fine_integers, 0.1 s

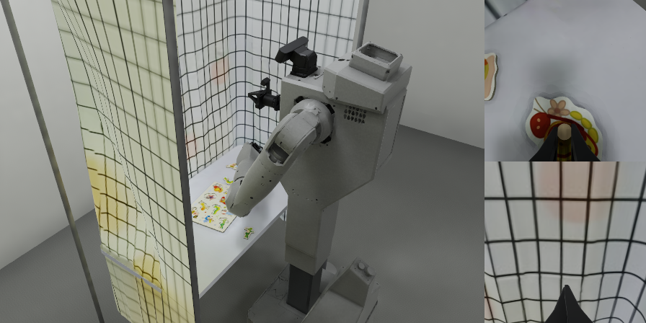R 508 -241 409, 100 2 -2, 2 -100 0, 0. L 334 -241 23, -41 -50 -76, -77 64 0, 11. Camera -586 1283 1305, 49 -66 -56, -80 -60 0
50766,-24098,40942,-22355,-283,-21843,0,33414,-24139,2316,10518,-22409,3891,1097

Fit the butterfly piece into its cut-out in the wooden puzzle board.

50761,-24069,40938,-22348,-287,-21843,0,34310,-22324,4703,11147,-22160,4145,0
